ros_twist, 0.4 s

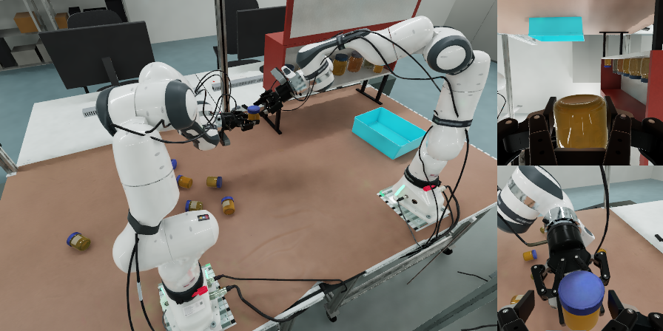R 483 37 345, 13 86 -49, 98 -20 -9, 88. L 493 40 296, 2 -98 -19, 100 2 0, 53. Camera -399 491 950, 66 -31 -69, -42 -91 1

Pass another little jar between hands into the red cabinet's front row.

right_twist: {linear: {x: 0.002, y: 0.002, z: 0.001}, angular: {x: -0.01, y: -0.02, z: 0.00}}
right_gripper: {position: 0.088}
left_twist: {linear: {x: 0.000, y: 0.000, z: 0.001}, angular: {x: 0.00, y: 0.00, z: 0.00}}
left_gripper: {position: 0.013}
